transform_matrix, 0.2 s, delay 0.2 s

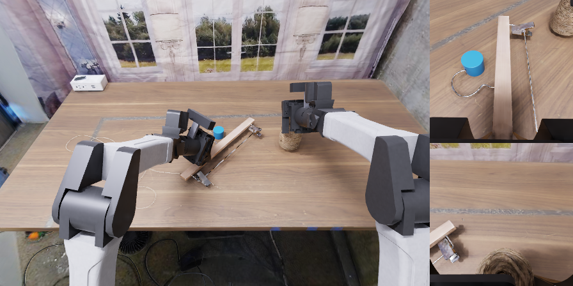R 597 -223 88, 80 4 -60, 5 -100 0, 63. L 523 73 28, 55 -55 -63, -69 -73 4, 23. Camera 8 36 647, 69 0 -73, -1 -100 -2
right matrix: 0.599 0.049 0.799 0.597 0.027 -0.999 0.041 -0.223 0.800 -0.003 -0.600 0.088; gripper: 0.063
left matrix: 0.479 -0.687 0.546 0.523 -0.415 -0.725 -0.549 0.073 0.773 0.037 -0.633 0.028; gripper: 0.023

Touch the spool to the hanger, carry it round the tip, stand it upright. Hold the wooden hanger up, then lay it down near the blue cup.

right matrix: 0.609 0.048 0.792 0.597 0.027 -0.999 0.040 -0.226 0.793 -0.003 -0.610 0.081; gripper: 0.023
left matrix: 0.514 -0.665 0.542 0.518 -0.413 -0.746 -0.523 0.080 0.752 0.045 -0.658 0.017; gripper: 0.000
